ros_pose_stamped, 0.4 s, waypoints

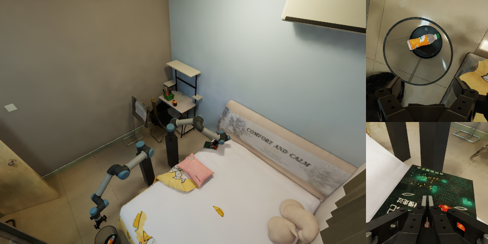R -471 -663 667, 56 57 -61, 71 -70 -1, 1. L -385 1046 509, -16 6 -99, 34 -94 -11, 76. Camera -1479 746 2666, 57 -47 -67, -65 -76 -1
right_pose: {position: {x: -0.4709, y: -0.6635, z: 0.6665}, orientation: {x: -0.828, y: -0.343, z: -0.407, w: 0.173}}
right_gripper: {position: 0.0014}
left_pose: {position: {x: -0.3845, y: 1.0461, z: 0.5089}, orientation: {x: -0.981, y: -0.174, z: 0.073, w: 0.042}}
left_gripper: {position: 0.0761}

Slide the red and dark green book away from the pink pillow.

right_pose: {position: {x: -0.4631, y: -0.6824, z: 0.6604}, orientation: {x: -0.829, y: -0.344, z: -0.406, w: 0.170}}
right_gripper: {position: 0.0003}
left_pose: {position: {x: -0.3845, y: 1.0461, z: 0.5088}, orientation: {x: -0.981, y: -0.174, z: 0.073, w: 0.042}}
left_gripper: {position: 0.0764}
